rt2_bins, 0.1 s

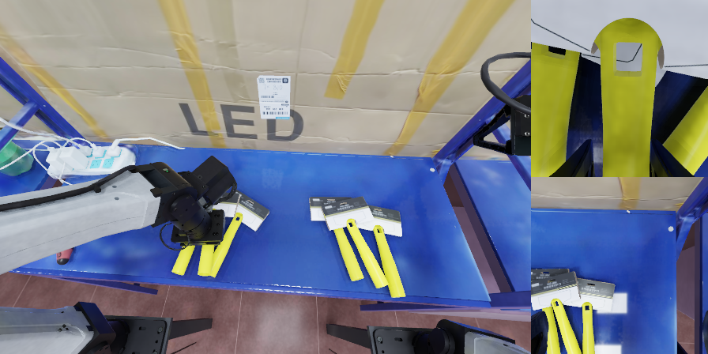R 278 -348 306, 49 1 -87, 1 -100 0, 98. L 204 145 27, 1 -3 -100, 6 -100 3, 36. Camera 55 1 550, 52 3 -85, 3 -100 -1

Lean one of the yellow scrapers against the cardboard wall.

0 128 128 128 128 128 128 0 128 128 128 128 128 128 164
